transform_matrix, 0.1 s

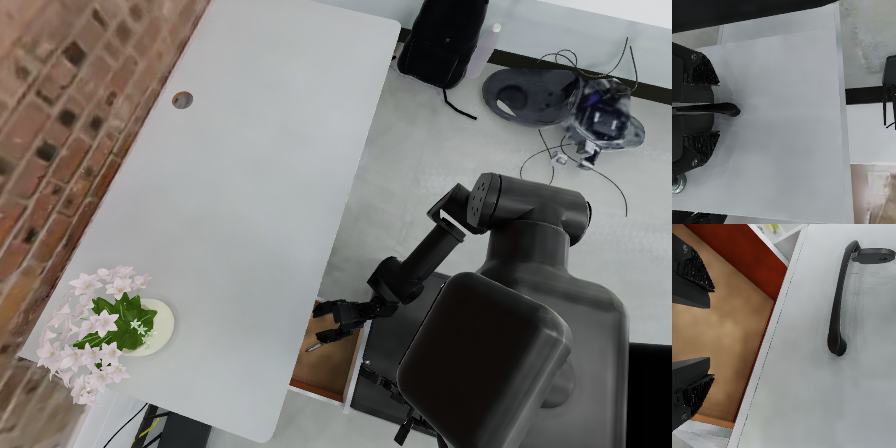R 291 42 -282, 68 42 -60, 46 -88 -9, 46. L 105 137 -371, 92 -16 -35, 34 -6 94, 9. Camera 237 10 778, 8 -28 -96, -96 -29 0
right matrix: 0.568 0.458 0.684 0.291 0.213 -0.884 0.415 0.042 0.795 -0.090 -0.600 -0.282; gripper: 0.046
left matrix: 0.170 0.343 0.924 0.105 0.985 -0.061 -0.159 0.137 0.002 0.938 -0.348 -0.371; gripper: 0.009

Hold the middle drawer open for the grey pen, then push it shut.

right matrix: 0.511 0.380 0.771 0.287 0.105 -0.918 0.383 0.021 0.853 -0.114 -0.509 -0.227
left matrix: 0.171 0.348 0.922 0.103 0.985 -0.060 -0.160 0.136 0.000 0.935 -0.353 -0.372; gripper: 0.000
